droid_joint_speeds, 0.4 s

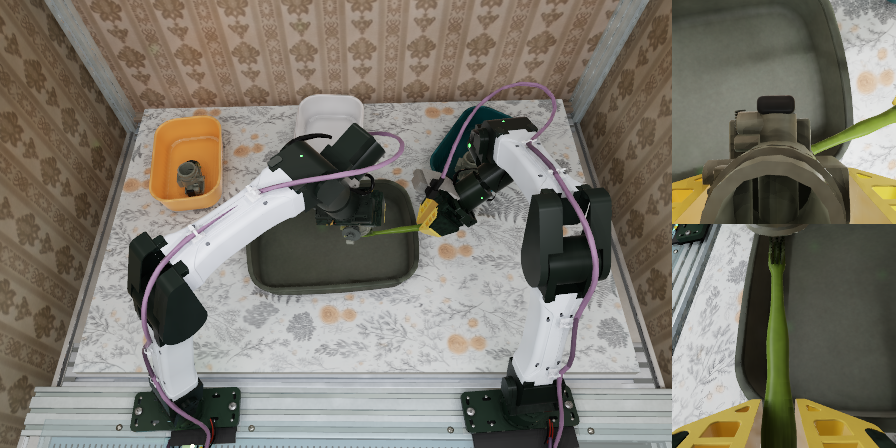R joints 2 114 92 -85 -50 -93, 311 -147 149, -27 74 -62, 96 13 -26, 16. L joints -51 108 107 -66 -3 -40, 302 -17 203, 28 -26 -92, -16 -96 22, 59. Camera -154 -19 956, 50 4 -86, 1 -100 -5

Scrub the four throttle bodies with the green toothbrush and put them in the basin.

[-0.01, -0.01, 0.01, -0.02, 0.00, 0.00, 1.00, 0.00, 0.00, 0.00, 0.00, 0.00, 0.00, 0.81]
